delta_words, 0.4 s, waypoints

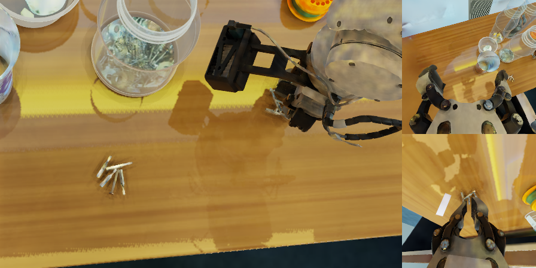R 303 833 238, 0 100 0, 33 0 94, 9. L -153 629 213, 20 57 80, 97 -2 -22, 120. Camera 847, 22 95 22, 97 -22 0

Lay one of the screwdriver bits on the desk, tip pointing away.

R down 2 tipaway 0 close 1
